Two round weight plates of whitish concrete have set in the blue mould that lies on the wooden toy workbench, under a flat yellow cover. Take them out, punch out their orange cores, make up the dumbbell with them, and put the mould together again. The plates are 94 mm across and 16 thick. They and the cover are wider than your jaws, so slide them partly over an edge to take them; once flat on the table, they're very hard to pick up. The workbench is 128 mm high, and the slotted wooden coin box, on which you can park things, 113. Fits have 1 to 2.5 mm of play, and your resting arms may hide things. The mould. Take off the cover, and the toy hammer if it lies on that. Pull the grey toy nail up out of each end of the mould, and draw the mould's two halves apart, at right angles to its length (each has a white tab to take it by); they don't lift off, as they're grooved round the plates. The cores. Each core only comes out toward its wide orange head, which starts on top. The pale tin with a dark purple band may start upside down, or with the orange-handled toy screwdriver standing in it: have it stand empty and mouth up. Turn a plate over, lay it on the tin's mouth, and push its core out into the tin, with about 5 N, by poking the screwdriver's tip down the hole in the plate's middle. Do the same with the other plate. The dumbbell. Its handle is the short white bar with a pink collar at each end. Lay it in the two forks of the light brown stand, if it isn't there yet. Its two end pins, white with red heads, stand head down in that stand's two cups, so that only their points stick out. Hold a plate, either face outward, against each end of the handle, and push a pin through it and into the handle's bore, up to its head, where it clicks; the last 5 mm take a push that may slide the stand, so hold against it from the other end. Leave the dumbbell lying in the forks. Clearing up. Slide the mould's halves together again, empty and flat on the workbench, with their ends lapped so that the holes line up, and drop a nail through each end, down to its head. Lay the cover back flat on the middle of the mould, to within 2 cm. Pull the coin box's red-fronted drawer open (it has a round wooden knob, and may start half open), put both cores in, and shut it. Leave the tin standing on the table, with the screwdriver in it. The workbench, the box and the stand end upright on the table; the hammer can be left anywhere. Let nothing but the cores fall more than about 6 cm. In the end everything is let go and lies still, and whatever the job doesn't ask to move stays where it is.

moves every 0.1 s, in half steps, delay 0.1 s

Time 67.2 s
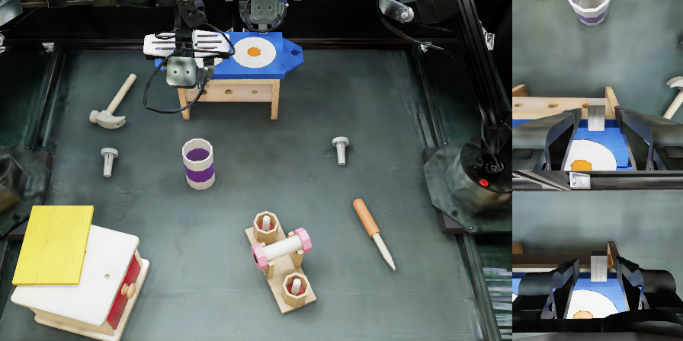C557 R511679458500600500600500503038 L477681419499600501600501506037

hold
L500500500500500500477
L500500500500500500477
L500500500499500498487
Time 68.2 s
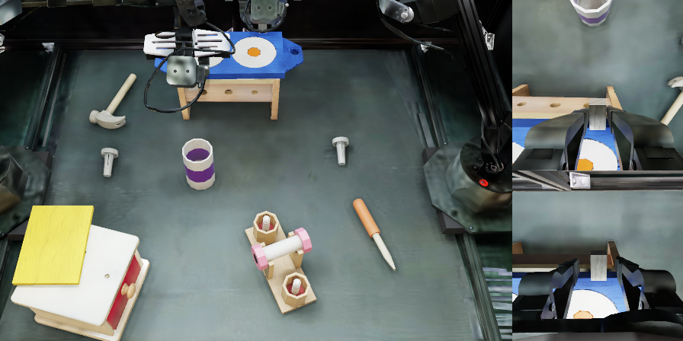C557 R511679458500600500600500503038 L477680419500600501600500506018

L500504468
L500502464
L499504462
L501502461501500502490
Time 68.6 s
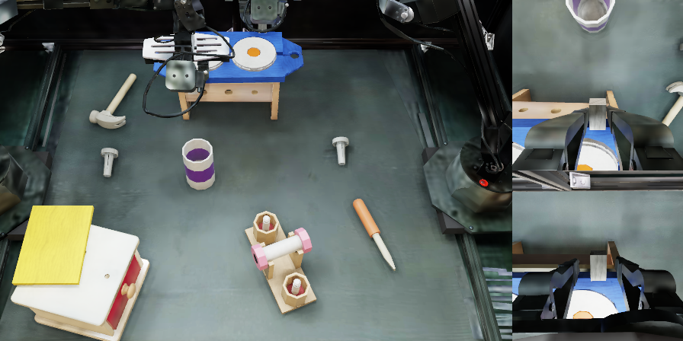C557 R511679458500600500600500503038 L478680415500600501600500506018

L501504460
L502502440
L503500423499498503490
L501502432
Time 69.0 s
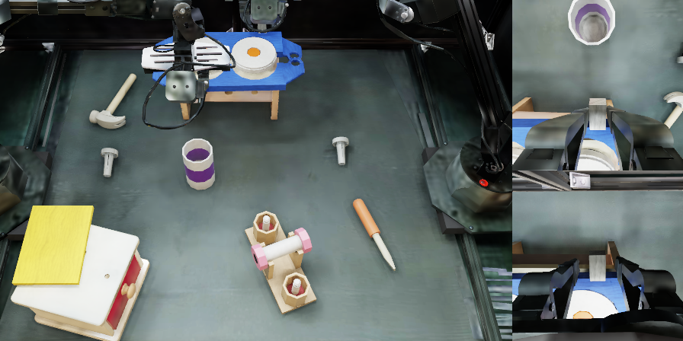C557 R511679458500600500600500503038 L478679407500600501600500507018

L512480438498490501490
L523458445499476503490
L550458455498474501490
L574472463500478500490
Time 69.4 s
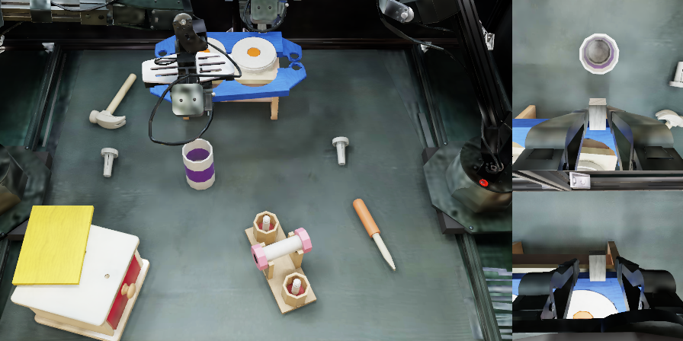C557 R511679458500600500600500503038 L482673398500600501598500519018

L584494473499480503490
L561504481499486503490
L563506480501486502490
L573506479501482502490
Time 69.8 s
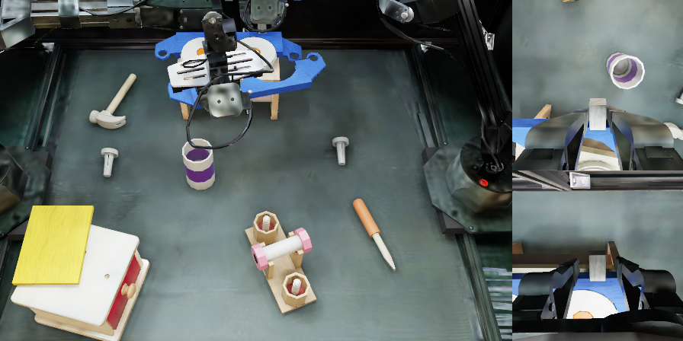C557 R511679458500600500600500503038 L494671395500600500595499530018

L582510475501480502490
L560510479501488502490
L560514479500488500490
L571518479500482500490
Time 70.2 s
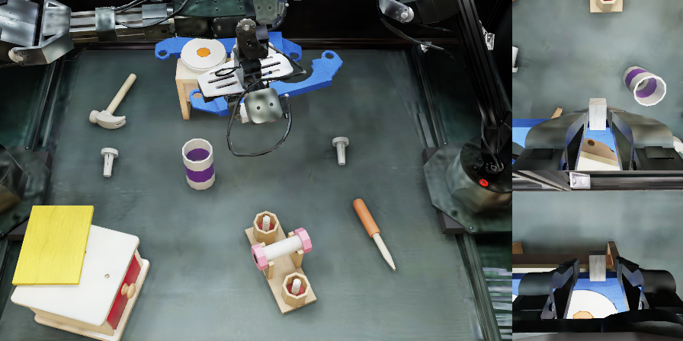C557 R511679458500600500600500503038 L505672393500600501592500540018

L582522475499478503490
L560518477499486503490
L549532476500488500490
L550550480500484500490
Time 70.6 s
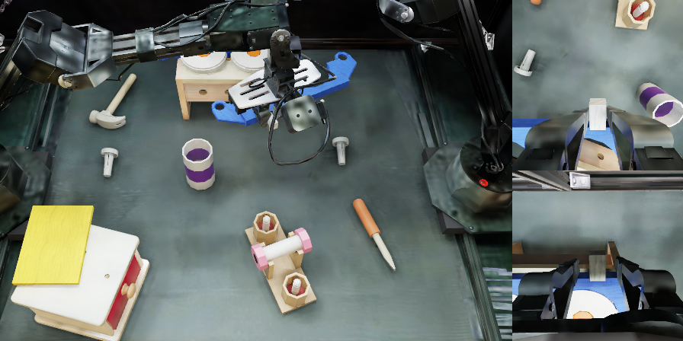C557 R511679458500600500600500503038 L516675390500600500587500550018

L556564478500478500490
L538544482500486500490
L520550485500486500490
L511564488500484500490
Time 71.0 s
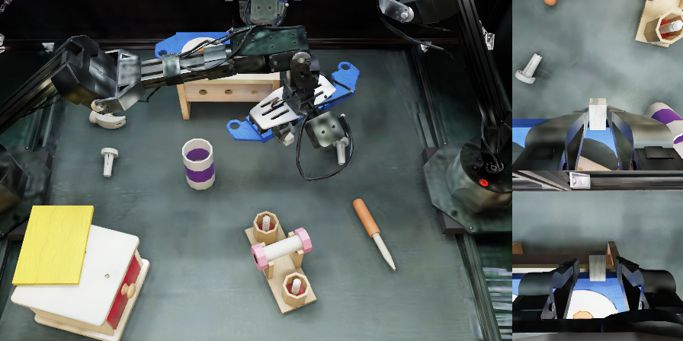C557 R511679458500600500600500503038 L523684389500600500581500559018

L507586491500480500490
L503564490500486500490
L500562489500486500490
L499560492500484500490
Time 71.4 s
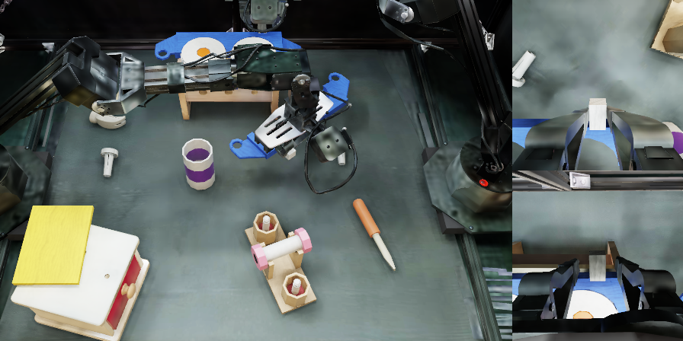C557 R511679458500600500600500503038 L524696389500600500574500567018

L499558492501486502490
L499552492501488502490
L497546492501490502490
L497542492
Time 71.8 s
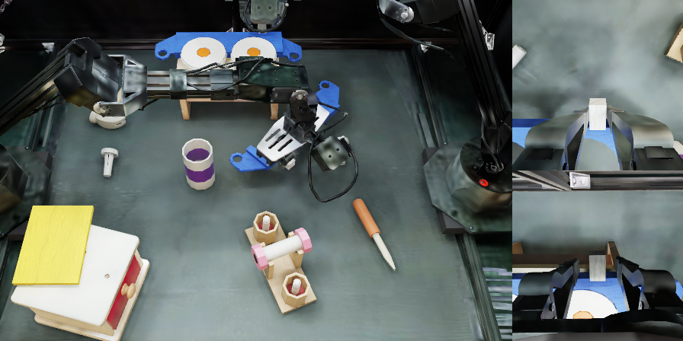C557 R511679458500600500600500503038 L524704389501600500568499573018

L495538491
L495534493
L495530493
L495528493
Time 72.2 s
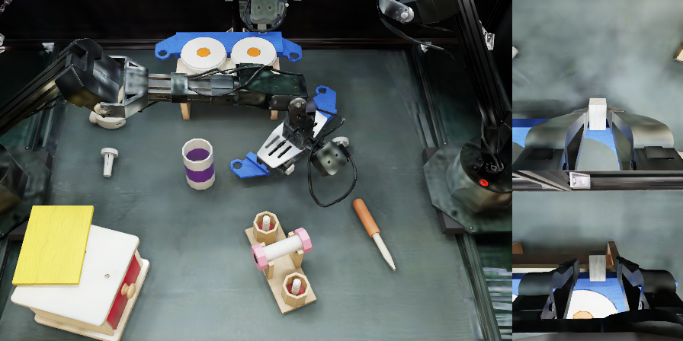C557 R511679458500600500600500503038 L524708389501600500568499574018

L495530491
L497530491
L497524492
L495518493
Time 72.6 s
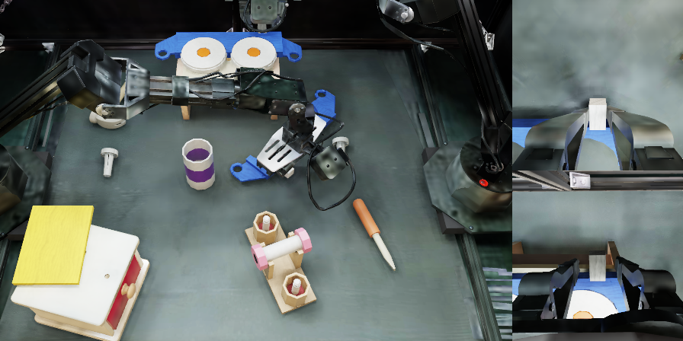C557 R511679458500600500600500503038 L525711389501600500567499574018

L495512493
L495512493
L495512493
L497512491
L495508493
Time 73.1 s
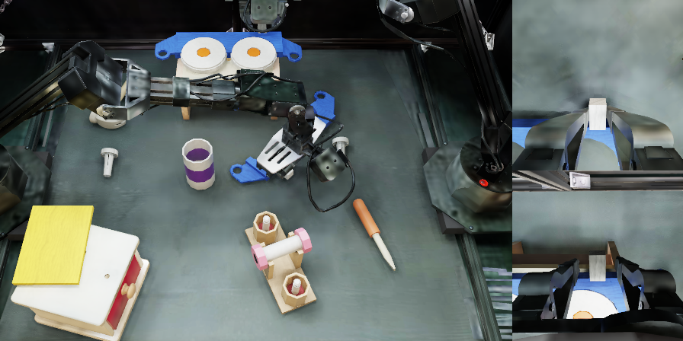C557 R511679458500600500600500503038 L524712388501600500567500574018

L498504494
L499504496
hold
hold
